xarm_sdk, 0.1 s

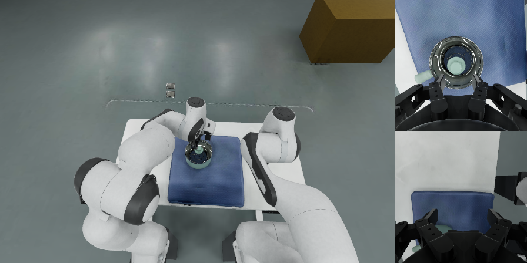R 338 -253 327, 3 -1 -100, -100 1 -3, 85. L 457 32 222, -1 -1 -100, -97 25 0, 48. Camera -80 12 1181, 53 2 -84, 3 -100 0
right.set_servo_cartesian([338.2, -253.1, 327.3, -178.3, -0.6, -90.4])
right.set_gripper_position(850)
left.set_servo_cartesian([456.6, 32.0, 221.6, 179.7, -0.5, -104.6])
left.set_gripper_position(481)

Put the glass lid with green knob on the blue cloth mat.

left.set_servo_cartesian([459.2, 28.4, 218.7, 180.2, -0.1, -104.9])
left.set_gripper_position(480)
